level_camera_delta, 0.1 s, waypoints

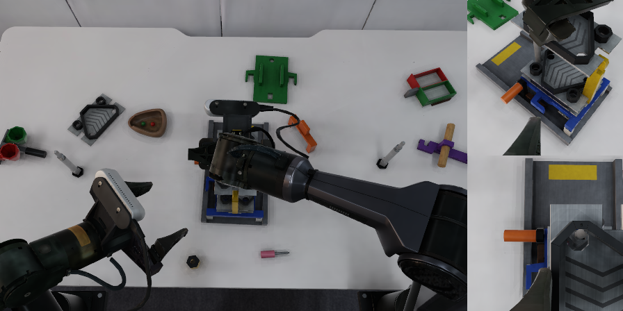R 7 663 280, 1 91 42, 100 0 -3, 79. L -117 602 152, 64 59 50, 63 -3 -77, 93. Camera 858, 0 92 38, 100 0 0

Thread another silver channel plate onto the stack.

R498511501500500501459 L500500500500500501501
